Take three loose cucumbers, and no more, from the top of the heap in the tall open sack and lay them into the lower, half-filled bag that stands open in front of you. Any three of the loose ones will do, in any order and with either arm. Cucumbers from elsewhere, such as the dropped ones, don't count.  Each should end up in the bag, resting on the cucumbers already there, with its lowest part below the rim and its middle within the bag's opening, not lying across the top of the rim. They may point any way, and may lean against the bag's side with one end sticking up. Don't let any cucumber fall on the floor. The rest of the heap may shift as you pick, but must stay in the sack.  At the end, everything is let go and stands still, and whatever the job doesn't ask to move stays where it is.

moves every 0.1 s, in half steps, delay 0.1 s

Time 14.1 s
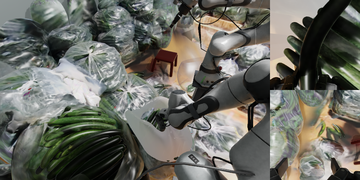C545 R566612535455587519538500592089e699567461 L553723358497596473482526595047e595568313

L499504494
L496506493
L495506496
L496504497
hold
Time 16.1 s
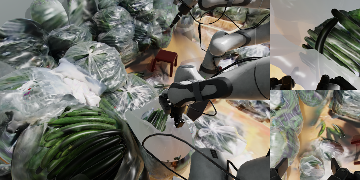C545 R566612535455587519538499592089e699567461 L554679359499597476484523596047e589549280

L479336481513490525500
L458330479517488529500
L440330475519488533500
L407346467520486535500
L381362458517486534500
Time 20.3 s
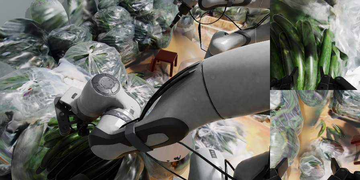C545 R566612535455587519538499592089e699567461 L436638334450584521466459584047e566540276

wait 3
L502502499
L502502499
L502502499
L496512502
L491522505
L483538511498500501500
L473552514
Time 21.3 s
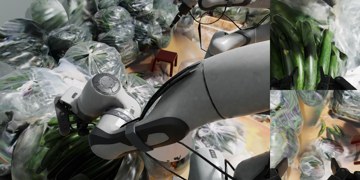C545 R566612535455587519538499592089e699567461 L436639334450584520466459585047e565540277

L464560518
L461562520
L461556520
L461546520
L465534520
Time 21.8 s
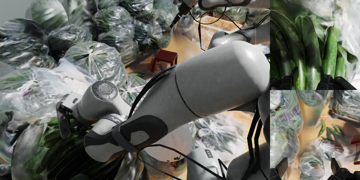C545 R566612535455587519538499592089e699567461 L432649335450584518466461586047e556540280

L469526518
L475518517
L479512515
L482506514
L484502513
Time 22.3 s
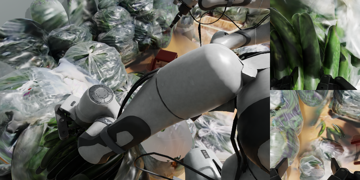C545 R566612535455587519538499592089e699567461 L430652336450584518466461585047e550540281

L486502512
L486502512
L486502512504502503460
L486502512504502503460
L500500500500500500500
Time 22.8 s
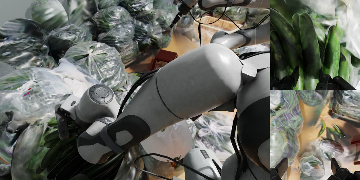C545 R566612535455587519538500592089e699567461 L430651336449584518466461586033e550540281

L500500500500500500511
L500500500500500500511
L500500500500500500511
hold
hold
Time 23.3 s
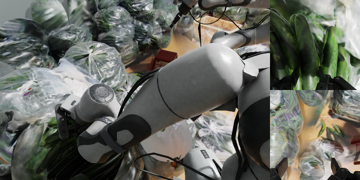C545 R566612535455587519538500592089e699567461 L430651336449584518466461586044e550540281

hold
L500500500500500500460
L500500500500500500460
L500500500500500500460
L500500500500500500467
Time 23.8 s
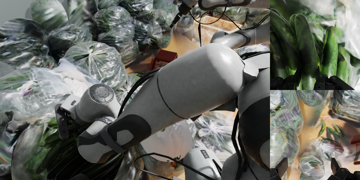C545 R566612535455587519538500592089e699567461 L430651336449584518466461586033e551540281

L500500500500500500467
L500500500500500500467
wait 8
L501486497
L502470495
L503444489502500495490
L506418486502502490490
L511384486503506485490
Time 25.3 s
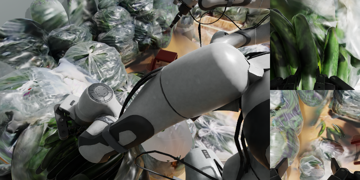C545 R566612535455587519538499592089e699567461 L431649334452586518463462585033e554540280

L519362488505508479490
L549354504510510470490
L578358521511512465490
L611392544515514459490
L633428562516516456490
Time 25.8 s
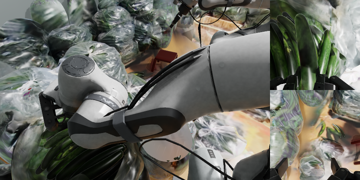C545 R566612535455587519538499592089e699567461 L440627333469593520458467585033e567540276

L644464574508518462490
L647488580499520471490
L649496581488522481490
L653498583483520489490
L655496582478520493490
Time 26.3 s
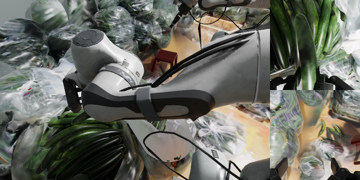C545 R566612535455587519538499592089e699567461 L467625347490598518463479590033e576542273

L654494576476520497490e536512483
L648494570472522499490e526508485
L646492569472522499490
L643492573472522499490
L641492574473520496490
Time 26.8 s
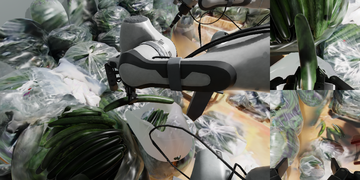C545 R566612535455587519538499592089e699567461 L498628361493600501475497597033e583545273

L639504577473520496490
L638516580475520495490
L628544578478518493490
L623566576479518490490
L601596565481516489490
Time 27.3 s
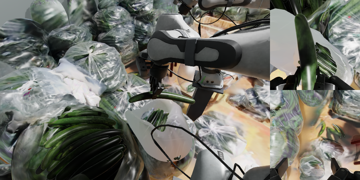C545 R566612535455587519538499592089e699567461 L525635372490598485486514598033e580544277

L580616560486514489490
L551636555493508490490
L532650549501504488490
L518664540504502487490
L517672534506500481490
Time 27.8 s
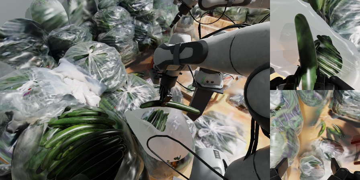C545 R566612535455587519538500592089e699567461 L534657376485596476491523597033e564542286

L525682532508500476490
L535696529507498474490
L538698521503498476490
L536692517500500482490
L529666517501500488490
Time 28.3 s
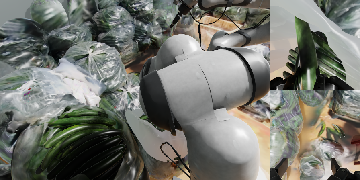C545 R566612535455587519538500592089e699567461 L534691378491597478492521597033e525551300

L521644519501500493490
L515614524
L508594525
L506570524
L506554520
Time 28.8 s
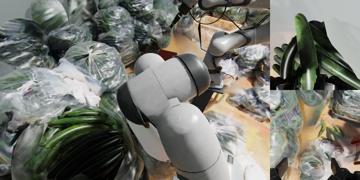C545 R566612535455587519538500592089e699567461 L536712378494597477491522597033e514563312

L505544518
L504540516
L505530513
L504524512e511510521
L505518511
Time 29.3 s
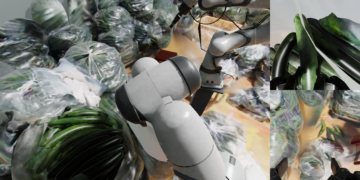C545 R566612535455587519538500592089e699567461 L536717379494597478491522597033e512567315

L505514509
L505512509
L505510509
L504508507
L504506503
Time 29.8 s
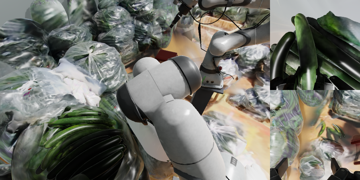C545 R566612535455587519538500592089e699567461 L536718380494597479492521597033e513567316

L503504501
hold
hold
hold
L502500499499500498519
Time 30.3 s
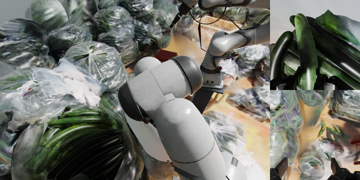C545 R566612535455587519538499592089e699567461 L536718380493597479492521598033e514568317

L502500499499502498519
L502500499499502498519
L502500499499502498511
hold
hold
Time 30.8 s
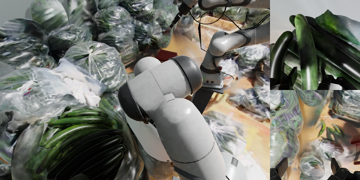C545 R566612535455587519538499592089e699567461 L536718381494598479492521598051e514568317

hold
hold
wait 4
L499484498
L499466498
L499432498
